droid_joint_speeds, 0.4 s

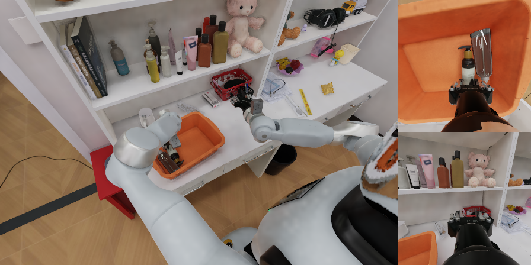R joints -38 40 -22 112 61 -4 68, 611 -320 268, 92 -35 -17, -35 -94 0, 56. L joints -22 -80 104 -56 22 -29 34, 649 75 22, 24 -1 -97, 7 100 0, 41. Camera 86 246 895, 51 -33 -79, -55 -84 0

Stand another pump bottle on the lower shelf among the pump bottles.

[0.00, 0.00, 0.00, 0.00, 0.00, 0.00, 0.00, 0.43, -0.20, 0.07, -0.04, -0.18, -0.10, -0.04, 0.12, 1.00]
